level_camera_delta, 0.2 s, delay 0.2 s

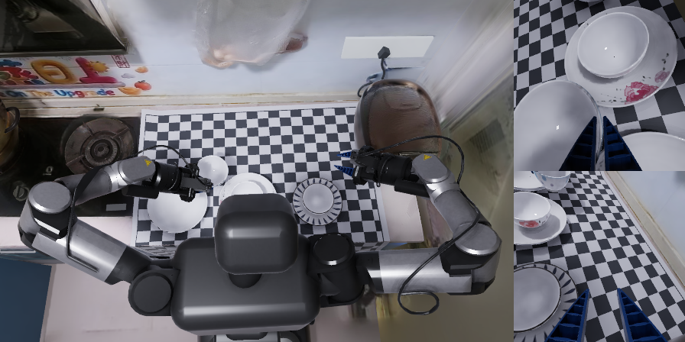R 254 1028 416, -70 59 39, 29 -26 92, 32. L -178 1100 356, 66 75 10, -13 25 -96, 7. Camera 1206, -1 94 35, 100 1 0

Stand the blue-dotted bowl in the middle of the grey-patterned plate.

R500500500500500500501 L409500432500499499493
